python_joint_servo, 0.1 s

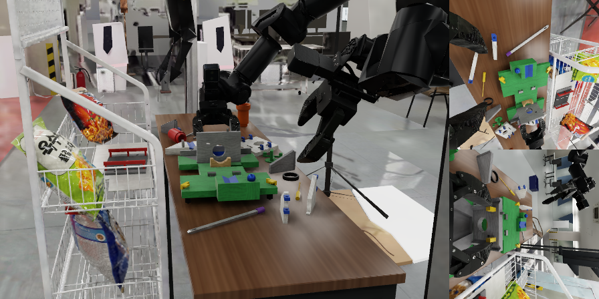R joints -55 -43 103 -45 -74 -43 64, 455 -164 101, 9 96 -28, 99 -10 -1, 72. L joints 0 50 -1 -121 114 68 36, 357 153 162, 31 -56 -77, -28 -82 49, 92. Camera 698 1046 438, -20 -94 -29, -98 21 0
right.servo_j([-0.955, -0.746, 1.802, -0.789, -1.287, -0.757, 1.122])
right.gripper.move(0.072)
left.servo_j([-0.007, 0.876, -0.022, -2.110, 1.997, 1.180, 0.622])
left.gripper.move(0.092)

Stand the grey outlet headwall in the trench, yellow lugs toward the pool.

right.servo_j([-0.945, -0.733, 1.797, -0.765, -1.294, -0.764, 1.133])
right.gripper.move(0.052)
